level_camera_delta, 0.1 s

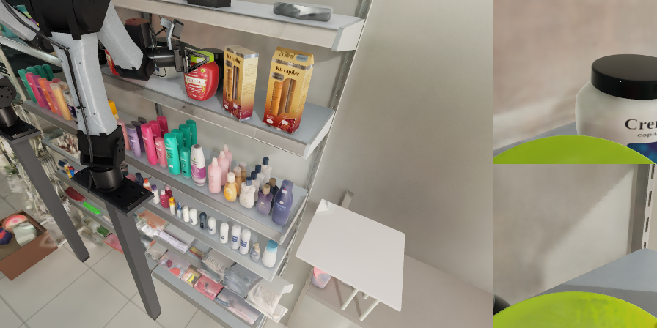R -126 201 820, 93 -5 36, 36 -1 -93, 85. L -470 204 1018, 88 -4 48, 48 -1 -88, 84. Camera 600, 5 60 80, 100 -8 0

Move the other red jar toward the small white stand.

R500500500500500500483 L499496503502498499485
